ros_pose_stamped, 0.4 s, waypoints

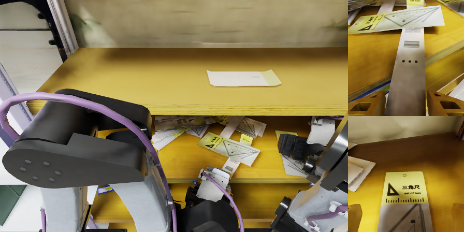R 263 -375 63, 89 -18 -43, -21 -98 -1, 84. L 130 -102 24, 79 -48 -37, -51 -86 2, 36. Camera -155 6 526, 76 1 -65, 0 -100 -1
right_pose: {position: {x: 0.2632, y: -0.3745, z: 0.0632}, orientation: {x: 0.840, y: -0.092, z: 0.532, w: 0.051}}
right_gripper: {position: 0.0842}
left_pose: {position: {x: 0.1303, y: -0.1018, z: 0.0241}, orientation: {x: 0.800, y: -0.217, z: 0.538, w: 0.156}}
left_gripper: {position: 0.0356}

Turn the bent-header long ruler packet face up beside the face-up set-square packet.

right_pose: {position: {x: 0.2633, y: -0.3746, z: 0.0635}, orientation: {x: 0.840, y: -0.091, z: 0.533, w: 0.051}}
right_gripper: {position: 0.0847}
left_pose: {position: {x: 0.1318, y: -0.1150, z: 0.0301}, orientation: {x: 0.790, y: -0.251, z: 0.492, w: 0.267}}
left_gripper: {position: 0.0246}
